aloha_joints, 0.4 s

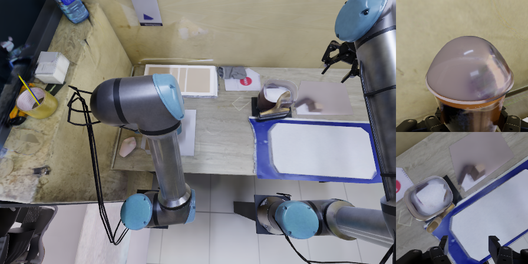R joints -86 -87 -83 -104 88 -141, 458 -381 385, -7 -3 -100, -56 -83 7, 60. L joints -82 -129 -127 31 141 -217, 539 426 74, 34 83 -44, 92 -38 -1, 71. Camera 51 46 894, 35 4 -94, 4 -100 -2
[-1.433, -2.245, -2.210, 0.540, 2.456, -3.782, 0.81, -1.493, -1.524, -1.443, -1.814, 1.543, -2.463, 0.68]

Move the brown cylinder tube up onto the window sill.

[-1.478, -1.902, -2.140, 0.033, 2.521, -3.897, 0.35, -1.493, -1.524, -1.443, -1.814, 1.543, -2.463, 0.69]
